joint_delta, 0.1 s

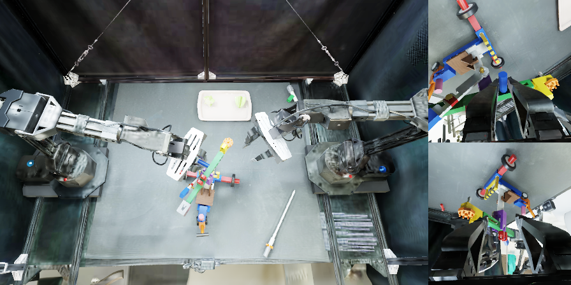R joints -6 -24 33 14 53 142, -14 -128 227, -14 48 -87, -89 -44 -10, 38. L joints -9 5 8 13 58 -161, -31 14 191, 14 -36 -92, 82 -48 31, 12. Camera -319 -5 974, 41 -2 -91, -2 -100 2

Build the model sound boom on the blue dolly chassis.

R524488516495502471494 L500500500500500500488
